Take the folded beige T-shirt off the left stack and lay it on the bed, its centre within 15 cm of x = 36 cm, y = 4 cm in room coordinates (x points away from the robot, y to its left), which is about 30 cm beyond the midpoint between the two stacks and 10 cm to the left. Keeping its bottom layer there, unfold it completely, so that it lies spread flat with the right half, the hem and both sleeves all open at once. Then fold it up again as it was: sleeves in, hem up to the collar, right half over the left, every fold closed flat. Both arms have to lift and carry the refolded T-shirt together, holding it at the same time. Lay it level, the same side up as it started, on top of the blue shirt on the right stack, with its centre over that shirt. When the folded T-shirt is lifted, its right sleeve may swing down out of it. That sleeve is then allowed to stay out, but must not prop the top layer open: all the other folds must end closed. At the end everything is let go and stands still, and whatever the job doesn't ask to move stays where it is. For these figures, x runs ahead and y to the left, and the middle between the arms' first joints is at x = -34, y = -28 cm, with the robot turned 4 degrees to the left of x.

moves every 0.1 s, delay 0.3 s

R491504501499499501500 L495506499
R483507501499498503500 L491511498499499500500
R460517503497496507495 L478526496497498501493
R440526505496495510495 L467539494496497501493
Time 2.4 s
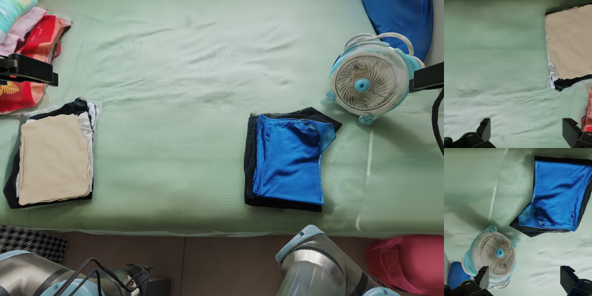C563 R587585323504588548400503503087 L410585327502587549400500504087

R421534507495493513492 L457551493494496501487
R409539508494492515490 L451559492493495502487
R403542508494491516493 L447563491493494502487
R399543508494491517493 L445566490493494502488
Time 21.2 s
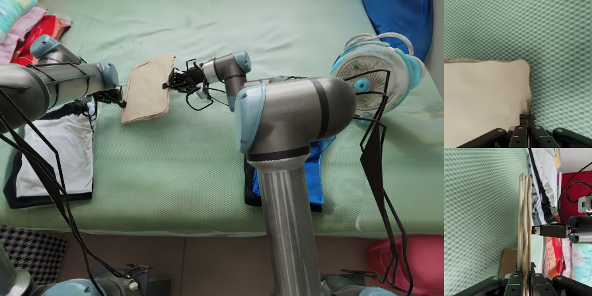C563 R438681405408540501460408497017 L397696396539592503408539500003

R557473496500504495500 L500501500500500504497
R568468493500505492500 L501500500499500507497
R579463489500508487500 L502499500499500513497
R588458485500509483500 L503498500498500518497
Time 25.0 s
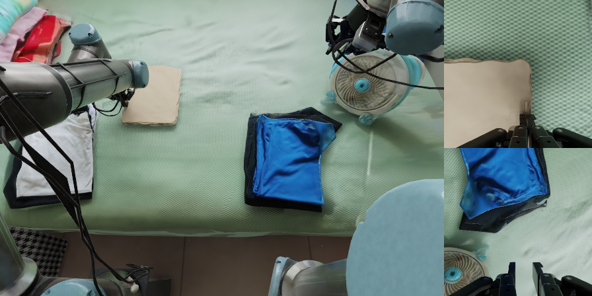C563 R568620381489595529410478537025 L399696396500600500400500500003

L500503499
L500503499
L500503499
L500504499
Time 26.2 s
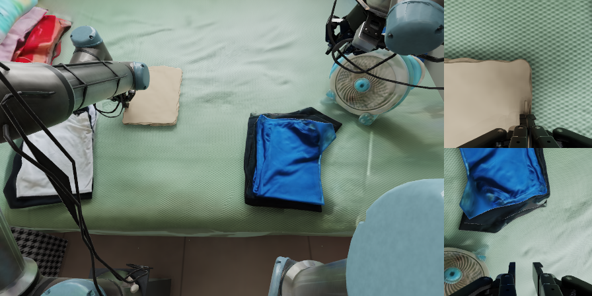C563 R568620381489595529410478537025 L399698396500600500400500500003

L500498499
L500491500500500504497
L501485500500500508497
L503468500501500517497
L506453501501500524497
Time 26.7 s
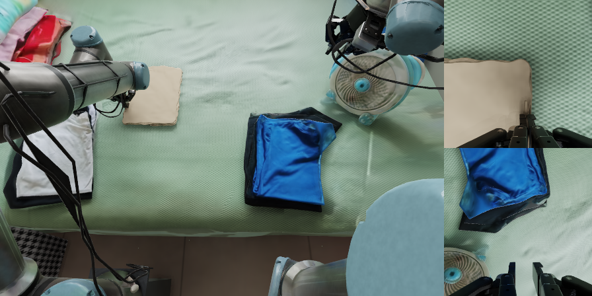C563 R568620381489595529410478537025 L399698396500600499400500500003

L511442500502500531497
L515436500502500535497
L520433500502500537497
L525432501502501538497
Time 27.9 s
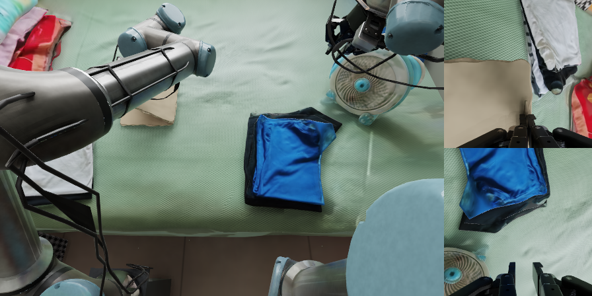C563 R568620381489595529410478537025 L413661395429570499430429500003

L563468501502502540497
L566473500502502539497
L567479500502502539497
L569484500502501539497
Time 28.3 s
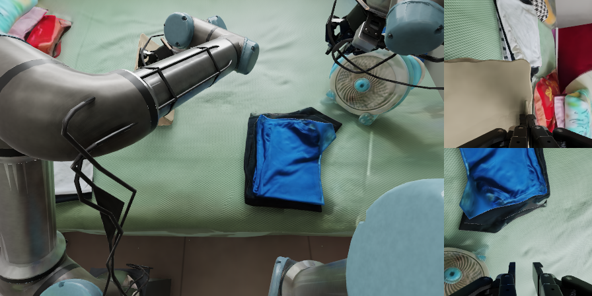C563 R568620381489595529410478537025 L425653395412547500453412499003

L566490500502501537497
L563494499501501536497
L552497499501501529497
L541499499501501523497
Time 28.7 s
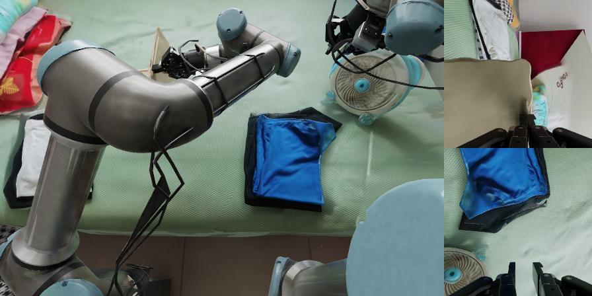C563 R568620381489595529410478537025 L442647395401512501488401499003

L528500499501501515514
L517501499501501509510
L514504499500500502528
L514506500499500496528
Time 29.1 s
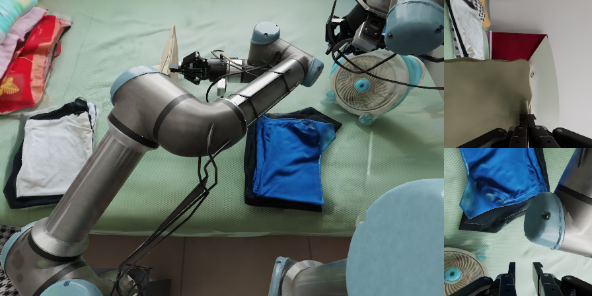C563 R568620381489595529410478537025 L454646395401488501511401498003

L519510500498500488528
L525513500498500482528
L535518500498500471515
L544522499499500463511
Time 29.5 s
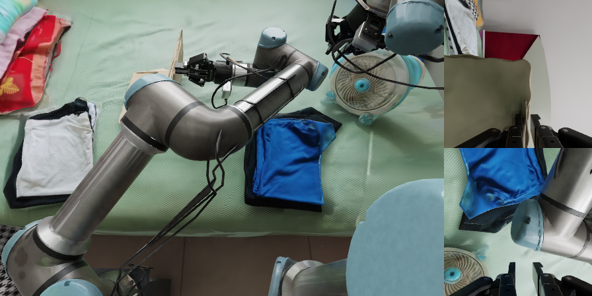C563 R568620381489595529410478537025 L457647395401487501513401498020

L553532499499501457500
L560541499499501453500
L561551500499501452500
L560559500499501452500
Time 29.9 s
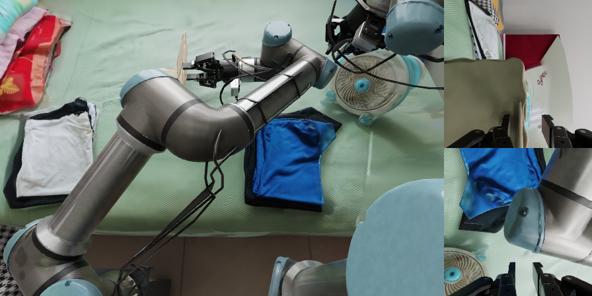C563 R568620381489595529410478537025 L465653395401511501489401500042

L556566500499501456500
L552571500500501460500
L544569500500501466500
L536565500500501471500
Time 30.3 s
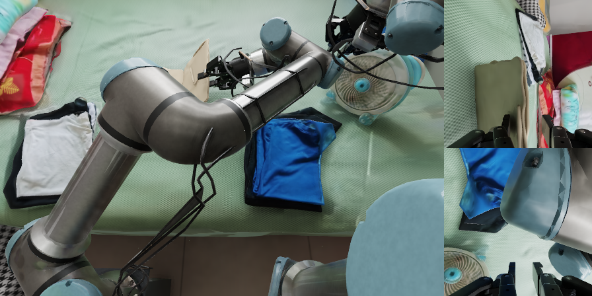C563 R568620381489595529410478537025 L477664395410544500456410501042

L528557501500501477500
L523550501500501481500
L523538500500500486500
L524527500500500490500
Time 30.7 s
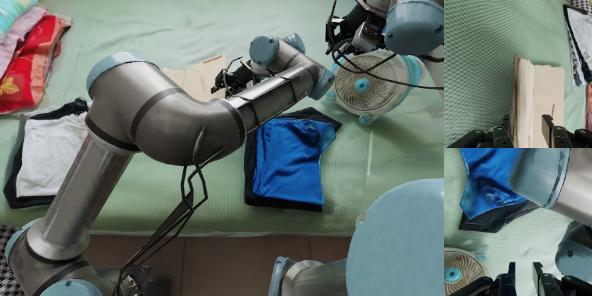C563 R568620381489595529410478537025 L488681395427568500432427501042

L523517500500500494500
L522512499500500497500
L518506500
L513503500
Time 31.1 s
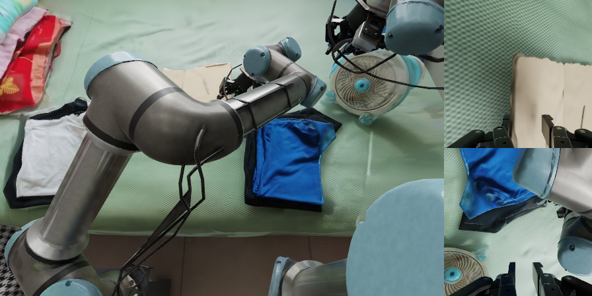C563 R568620381489595529410478537025 L493691395437577501423437502042

L507502499
L504501499
L503501499
L502501500
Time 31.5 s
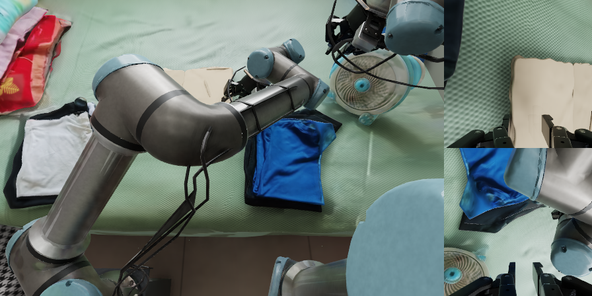C563 R568620381489595529410478537025 L498693395438578501422438502042

hold
hold
L501490500
L502480500
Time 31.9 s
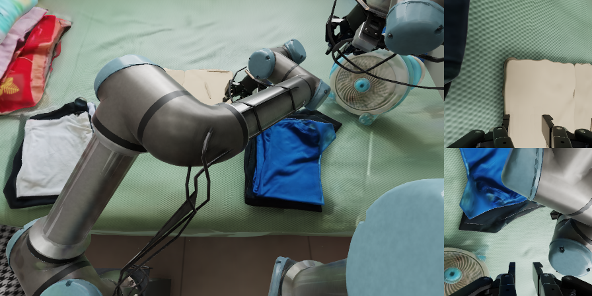C563 R568620381489595529410478537025 L498693395438579501421438502042

L497468501498505499500
L492456503495510498500
L478455507490521495500
L463458510485530493500
R494501503499502500505 L450464513481539491494
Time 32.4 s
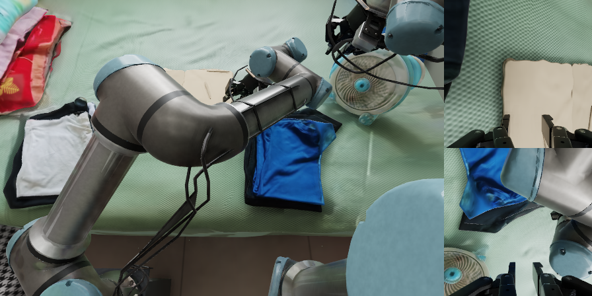C563 R568620381489595529410478537025 L499690395438579501421438503042

R487503507499505500505 L441468515478545490494
R469506517498511501506 L435471516476549490491
R452509526496517501506 L432473516475552489491
R436512535495523502500 L430474516474553489494
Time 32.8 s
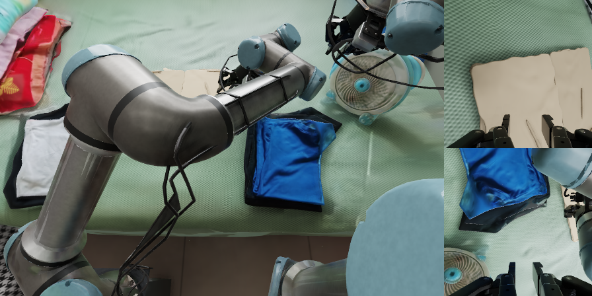C563 R567620382489595529410478538025 L490680397444583506422446532042

R424514541494527502500 L430475516474553489495
R417515544494530503500 L430475516474553489494
R413516546494531503500 L430475516474553489495
R412519546494532503500 L428477515475554489495
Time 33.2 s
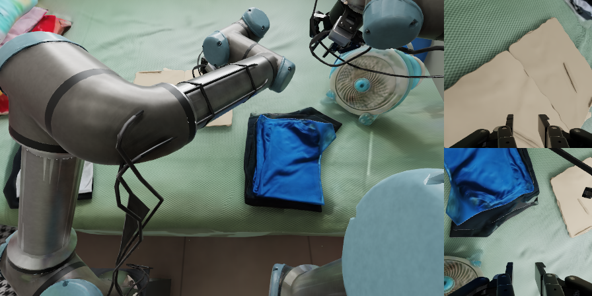C563 R558622387492596528415479549031 L477675401454588508437461567034

R413521546493532503500 L427478515477555490495
R416526546493531502500 L425482514479556491500
R420531545493530502500 L423484514482557492500
R426540544493529502500 L421488513485557493500
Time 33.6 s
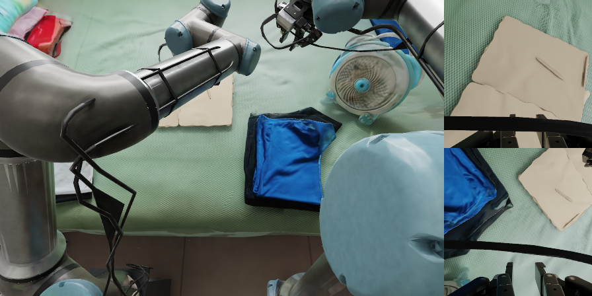C563 R538625398496597524431480570031 L460670404466594506471484594028

R431547544493528502500 L419491513487558494500
R438557543493527502500 L417494513489559494500
R444564542493526502500 L416495512491559494500
R450572542493525502500 L415496512492560494500
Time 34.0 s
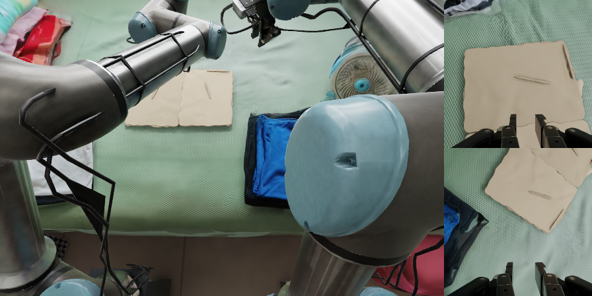C563 R519632409500598519451483586031 L442666408475597504517500598026

R454578541492524502500 L415497512493560494500
R457583541492523502500 L415497512493560495500
R459586540492523502500 L415498512493560495500
R460587539492522502495 L415499512493560495500
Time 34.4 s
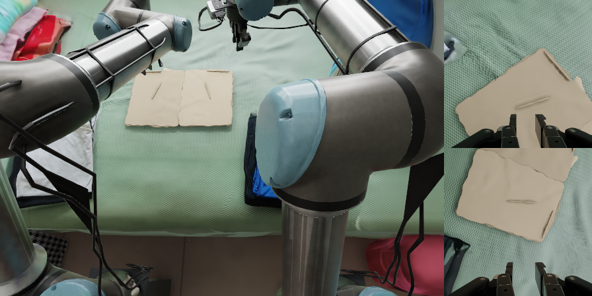C563 R504649420501599512474489596031 L420665411484599506567506574026

R461587539493522502495 L415500512492560495500
R466582535494520502494 L414500511492560494500
R471577532494517502490 L414499511492560494500
R479569526496512501500 L424499510493552495500
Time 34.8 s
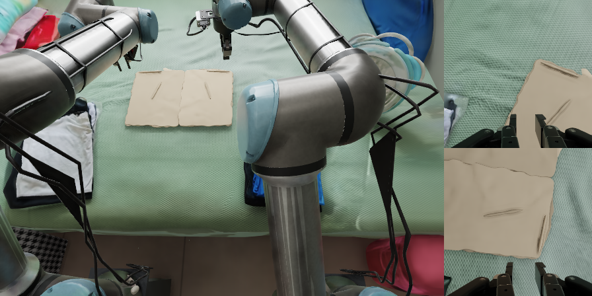C563 R496666429502600506491494599031 L403665414491599507592506538026

R486561522497508501500 L435499508494545496500
R491550516498505501500 L454500505496531497500
R495540512499503500500 L471500502498519498500
R497527507 L483500501499511499500
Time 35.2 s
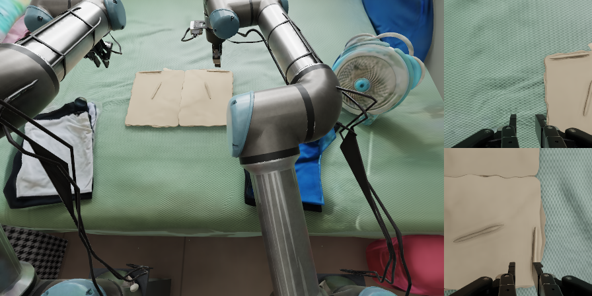C563 R489684437501600501505499600023 L383665417498600503599503490026

R498518504 L491500500499505499500
R499510502 L495500499
R499506501 L497500499
R499504500 L498500499
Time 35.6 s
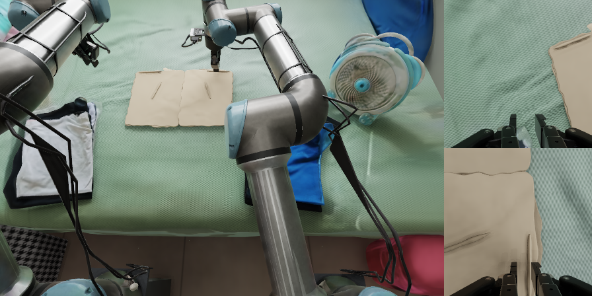C563 R487694441501600500509500600021 L375665418500600501595500470026

R499503500
R499502499
hold
hold
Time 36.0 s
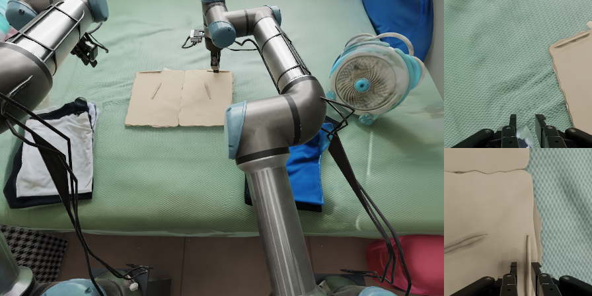C563 R487696441501600500509500600021 L374665418500600500595500468026

hold
hold
hold
hold
hold
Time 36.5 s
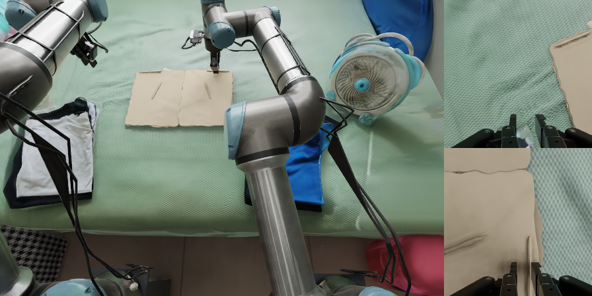C563 R487697441501600500509500600021 L374665418500600500595500469026

R500498501
R500498501
R500498501
R500498501
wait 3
R501501501
R502501501
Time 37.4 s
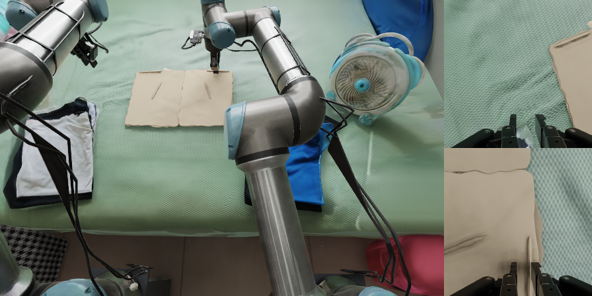C563 R487696441501600500509500600021 L374665418500600500595500469026

R502502502
R503503502
R504504502
R504506501
R503507501
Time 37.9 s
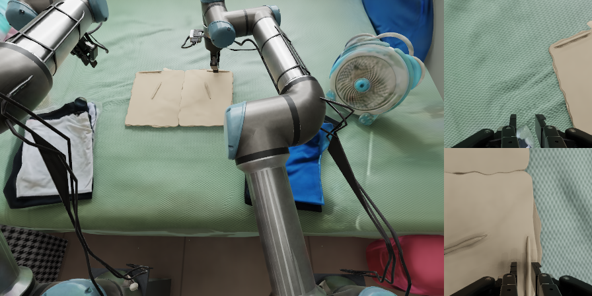C563 R487695441501600501509499600021 L374665418500600500595500469026

R503507501
R503507501
R503508501
R503508501
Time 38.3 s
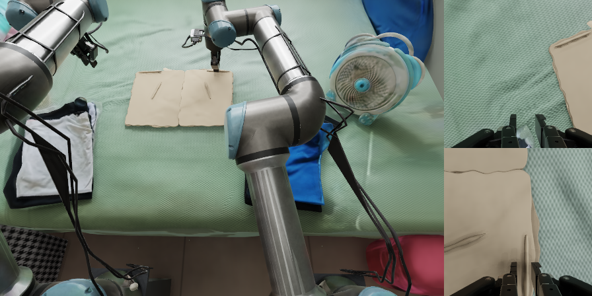C563 R487696442501600501509499600021 L374665418500600500595500469026

R503508501
R503508501
R503508501
R503508500
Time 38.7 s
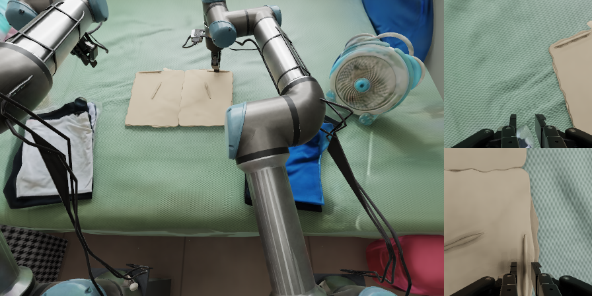C563 R488696442501600501509499600021 L374665418500600500595500469026

R502508500
R502508500
R502509500
R502509500
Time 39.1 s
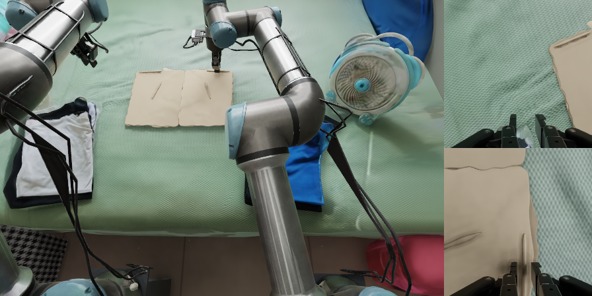C563 R488697443501600501509499600021 L374665418500600500595500469026

R501509500
R501508500
R501509499
R501508499
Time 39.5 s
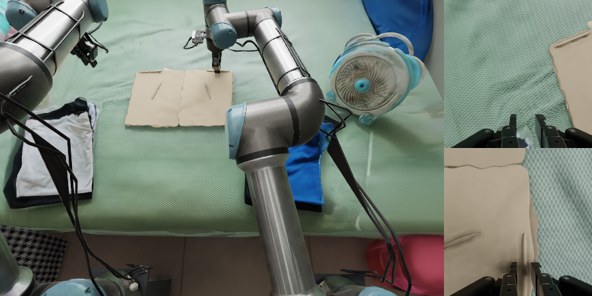C563 R488698443501600501509499600021 L374665418500600500595500469026

R501509499
R501509499
R501508499
R501509499
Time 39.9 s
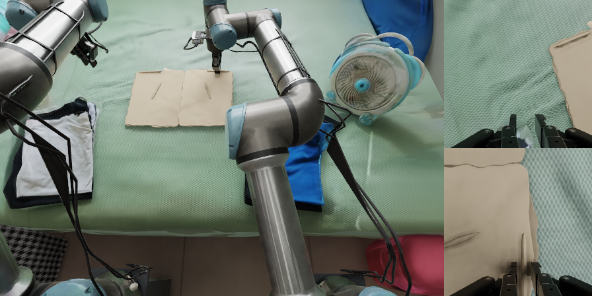C563 R488699443501600501509499600021 L374665418500600500595500469026

R501509499
R501510499
R501510499
R501510499
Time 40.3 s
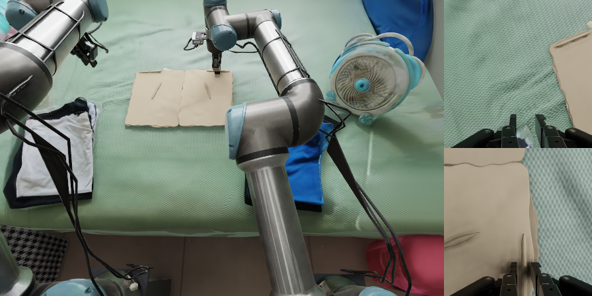C563 R488699443501600501509499600021 L374665418500600500595500469026

R501510499
R501510498
R501510498
R501510498
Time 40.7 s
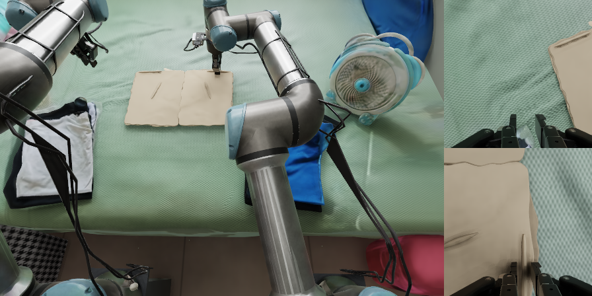C563 R488700443501600501509499600021 L374665418500600500595500469026

R501510498
R500500500
hold
hold
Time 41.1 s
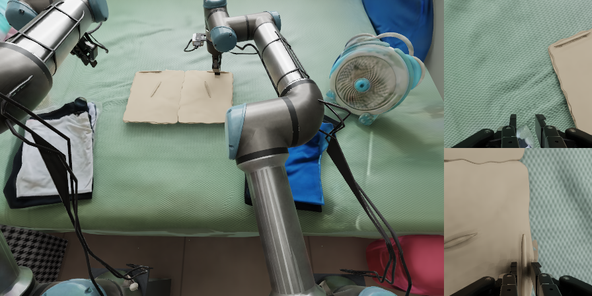C563 R488701443501600501509499600021 L374665418500600500595500469026

hold
R500503499500500500479
R500504499500500500479
R500505499500500500479
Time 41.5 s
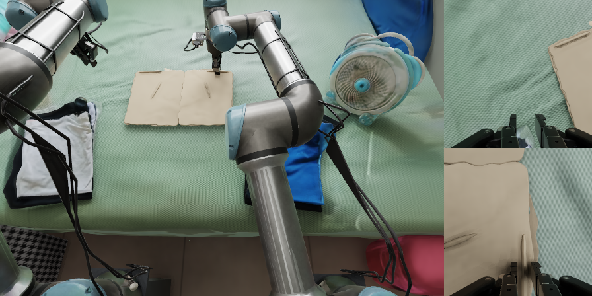C563 R488700443501600501509499600021 L374665418500600500595500469026

R500504499
R500502500501500500492
R500501500500500500494
R500501499500500500494
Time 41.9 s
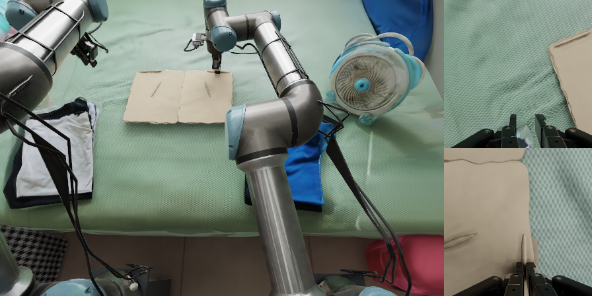C563 R488701443501600501509499600006 L374665418500600500595500469026

R500501499500500500495
R500501499
R499492499504500500495
R499482499508500500495
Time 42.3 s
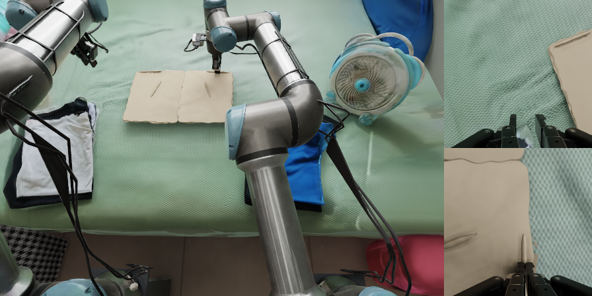C563 R488701443501600501509499600005 L374665418500600500595500469026

R498461496517500500495
R497440493525500500495
R496423487531500500495
R496414481535500499495
R496411472538500499495
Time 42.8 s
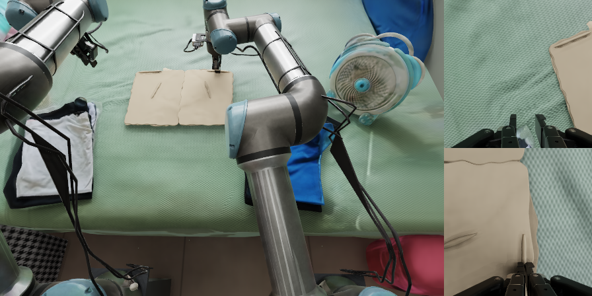C563 R488698443501600507509493599005 L374665418500600500595500469026

R496410465539500499495
R496412457539500499495
R497414452540500500495
R497419445540500500495
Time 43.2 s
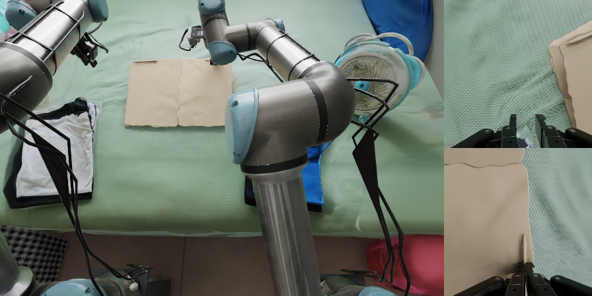C563 R487680440501594533509467594005 L374665418500600500595500469026

R497423440540500500495
R497429433540500500495
R497434428540500499495
R497441423539500499495
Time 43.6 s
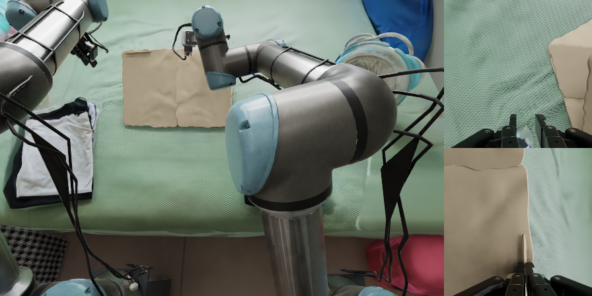C563 R486660429502578562508438578005 L374665418500600500595500469026

R498446419539500499495
R498454415539500500495
R499460412540500500495
R499468410540500500495
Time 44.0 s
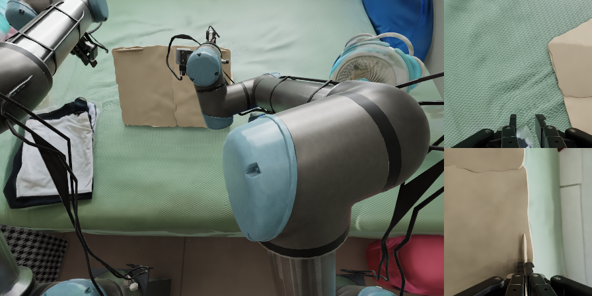C563 R485643411502551586508414551004 L374665418500600500595500469026

R500476408539500500495
R500485411537500500495
R501491414535500500495
R501496429529500500495
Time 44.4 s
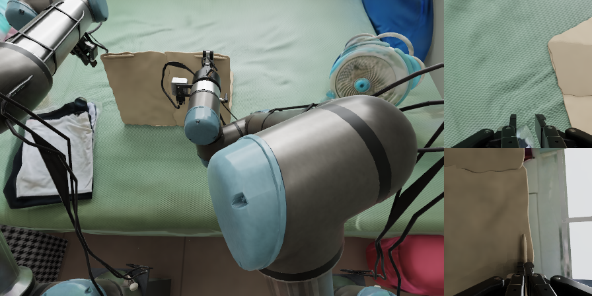C563 R484635393502524597507403524004 L374665418500600500595500469026

R502499444522500500495
R502501462515500500514
R502501476509500500508
R501503482502501498526
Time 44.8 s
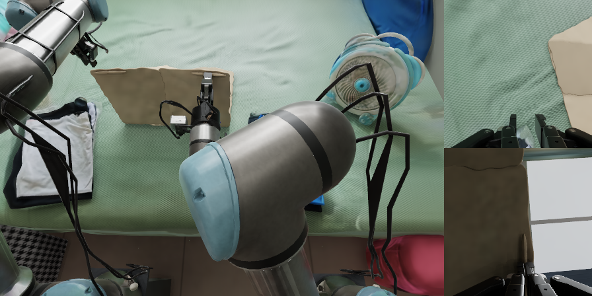C563 R484632374501495600507400495004 L374665418500600500595500469026

R501506483498501495526
R501509475491501494527
R501512468486500493528
R501517451478500495515
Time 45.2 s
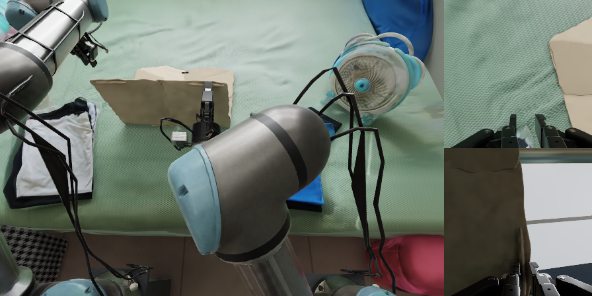C563 R485633366502486599506401486013 L374665418500600500595500469026

R500523436472500497511
R500533426468500498500
R501541420465500499500
R501551421466500500500
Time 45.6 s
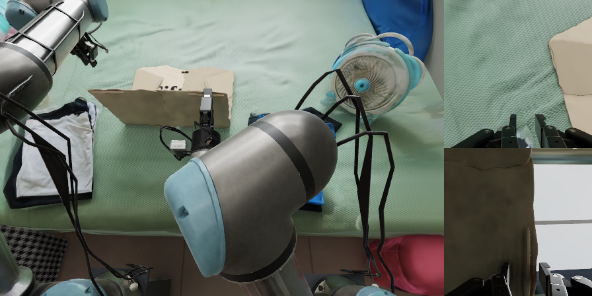C563 R484637358501500600501400500042 L374665418500600500595500469026

R502558423467500500500
R502566429469500500500
R502572435470500500500
R502577443472500500500
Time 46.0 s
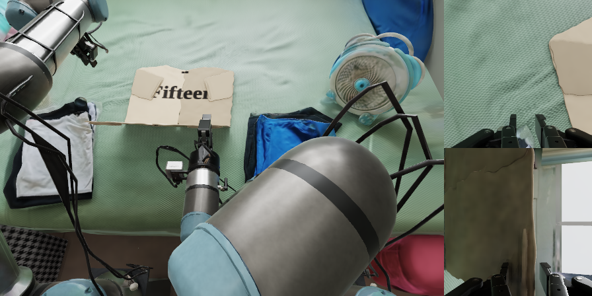C563 R484646342501525597501403525042 L374665418500600500595500469026

R501581448474500501500
R501583456476501501500
R501585461478501501500
R501577470482500500500
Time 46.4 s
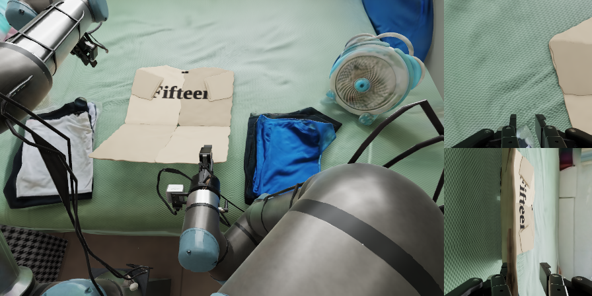C563 R484663327501549587500413549042 L374665418500600500595500469026

R501567477485500500500
R501558481486500500500
R501552484487500500500
R501539482490500500500
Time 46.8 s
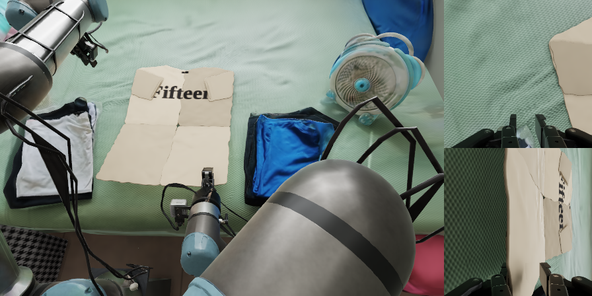C563 R484685317501565576501424565042 L374665418500600500595500469026

R501528479493500500500
R500517478496500500500
R500509478
R500504483
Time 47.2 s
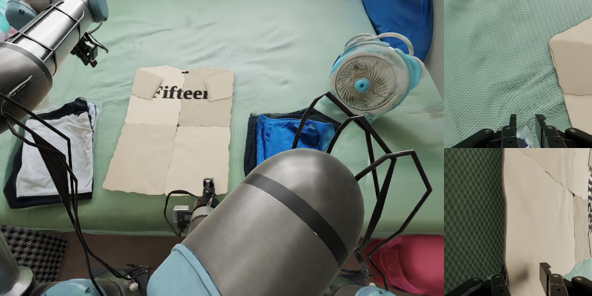C563 R484695313501572570501430572042 L374665418500600500595500469026

R500501488
R500500493
R500499496
R500499498
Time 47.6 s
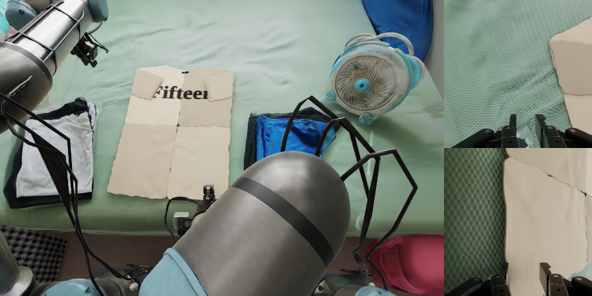C563 R484699309501574568501432574042 L374665418500600500595500469026

hold
hold
hold
hold
